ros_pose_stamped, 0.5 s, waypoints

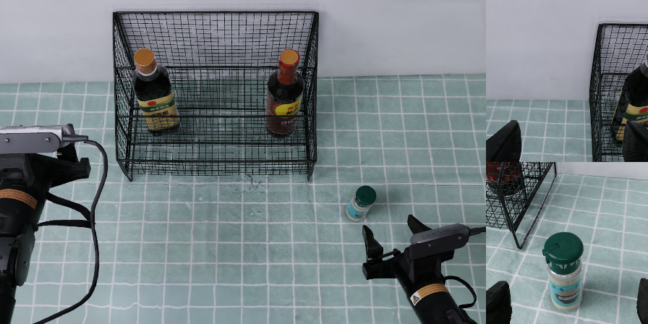R 278 -236 138, 86 19 -47, 21 -98 -1, 73. L 365 275 338, 89 0 -46, 0 -100 0, 59. Camera 36 12 1033, 38 -1 -93, -2 -100 0
right_pose: {position: {x: 0.2777, y: -0.2360, z: 0.1379}, orientation: {x: -0.853, y: -0.089, z: -0.511, w: 0.058}}
right_gripper: {position: 0.0729}
left_pose: {position: {x: 0.3654, y: 0.2754, z: 0.3383}, orientation: {x: -0.855, y: -0.002, z: -0.519, w: 0.001}}
left_gripper: {position: 0.0590}

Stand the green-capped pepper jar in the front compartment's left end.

right_pose: {position: {x: 0.2941, y: -0.2272, z: 0.1282}, orientation: {x: -0.857, y: -0.099, z: -0.503, w: 0.060}}
right_gripper: {position: 0.0723}
left_pose: {position: {x: 0.3517, y: 0.2948, z: 0.3383}, orientation: {x: -0.854, y: -0.024, z: -0.520, w: 0.014}}
left_gripper: {position: 0.0599}
